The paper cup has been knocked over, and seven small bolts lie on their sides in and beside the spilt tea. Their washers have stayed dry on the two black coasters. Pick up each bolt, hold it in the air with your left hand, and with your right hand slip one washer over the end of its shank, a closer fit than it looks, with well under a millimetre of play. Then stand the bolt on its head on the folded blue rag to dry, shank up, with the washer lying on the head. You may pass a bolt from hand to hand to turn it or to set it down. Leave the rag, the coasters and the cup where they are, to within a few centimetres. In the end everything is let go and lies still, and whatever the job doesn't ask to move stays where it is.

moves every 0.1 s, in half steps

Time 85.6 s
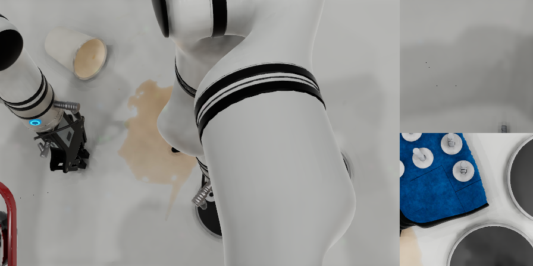C563 R482717322499600500578501437021e493582316 L423719347500600500521500598010e394606314

R502502498500498500494
R502502498500500500504
R502502498
R502502498
R502502498
R499470504499502504500 L514472498502506490491
R494440511498506510500 L530440495505512479491
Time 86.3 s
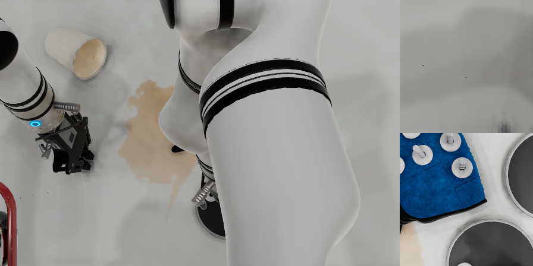C563 R481714321497600499578502437021e496579316 L427716345505600500524499597010e390604314

R485416533498510514500 L540428500508516472491
R481410545500512514500 L551434504512516472491
R481418547500512514500 L566444496512516470491
R480426543498512514500 L572448493512516470491
R480438540498512514500 L571450491512514472491
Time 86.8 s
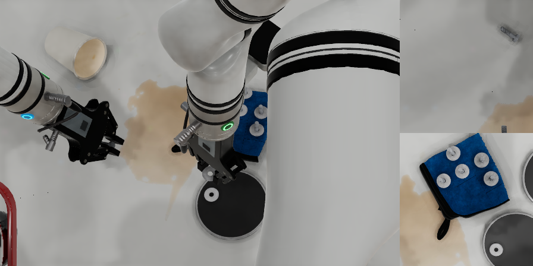C563 R474694330483599498572511431021e511567316 L444701343532595506536482592010e375598315

R484446539498512514500 L575450490514514472491
R483454533498512514500 L554454494514514472491
R484458531498512516500 L532460497512514474491
R484464525497510517500 L506480501532544483491
R486470524496512515500 L500494500553578490491
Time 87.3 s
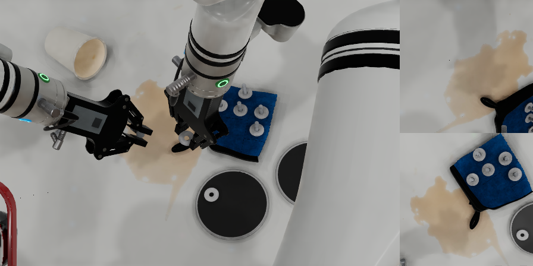C563 R469683338469595498563519425021e522566314 L455691342554583511556454569010e366600310

R485474523496512515500 L496502501562584495491
R485476519496510515500 L496500503564580494491
R487482518498512514500 L498500500568580494491
R486486516498512516500 L498502498566572494491
R493492509498506510500 L497506496538540496491
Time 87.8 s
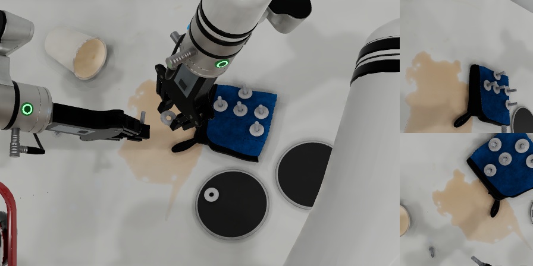C563 R465678342456590500554526420021e528569312 L454691342567573515574436482010e359607302

R495496507497506509500 L499506494542542496491
R485494508498506510500 L502500498562562497491
R491496505499506506500 L499504492542542498491
R492502503 L500508488546542497491
R488506502 L501502496568558498491
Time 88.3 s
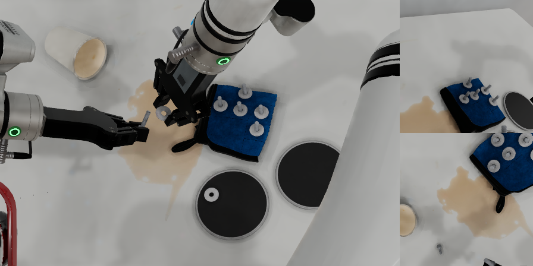C563 R463678343452588500549527417021e530571312 L454690343575564517551460424010e357616293

R488504504 L501506492544536497491
R490506500 L502506488530524497491
R490508500 L503500495540532498491
R488512498 L501502494544534499491
R490510500 L505504491536528498491
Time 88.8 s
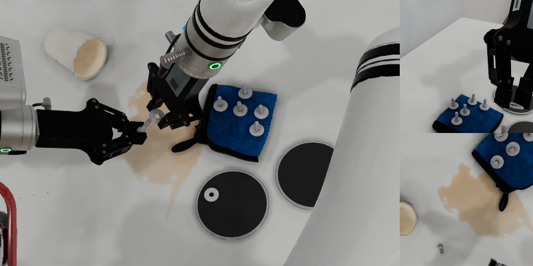C563 R460679343452588500549527417021e528573313 L454691343580557517526493404010e359623286

R494506499 L505502493516514498491
L503502495
hold
hold
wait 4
R494512499
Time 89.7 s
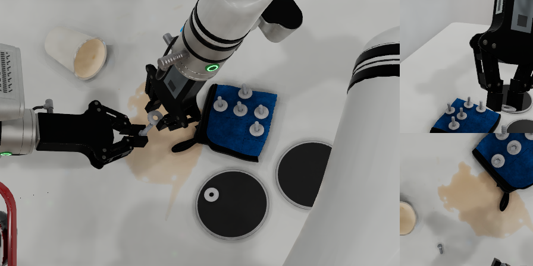C563 R459681343452588500549527418021e527573313 L454691342582555516520499402010e360625285

R487522496
R489522494
R493516495
R496510499
R496506503
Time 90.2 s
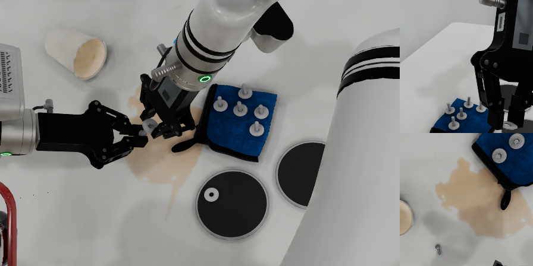C563 R457684342452588500550527418021e525576314 L454691342582556516520499402010e360625285

R497504509
R501504504
R503506495
R502504498
R499504504
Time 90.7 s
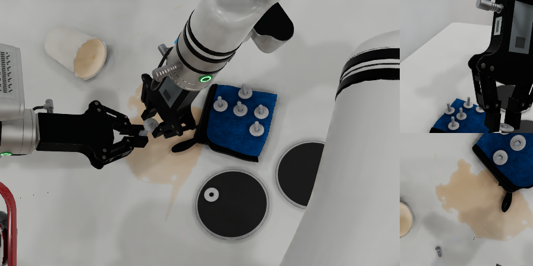C563 R457685343452588500550527418021e525577314 L454691342582555516520499402010e360625285

R498502502
R498502498
hold
hold
hold
